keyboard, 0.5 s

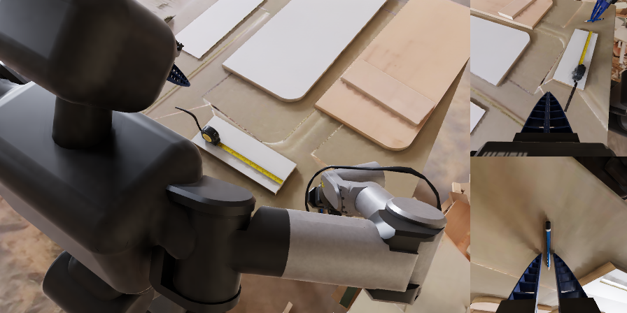R 252 946 392, 2 98 18, -100 0 9, 23. L -164 817 753, 69 71 -14, -19 0 -98, 0. Camera 959, -1 86 51, 100 1 0

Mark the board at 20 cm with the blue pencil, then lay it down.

R> i1 x23
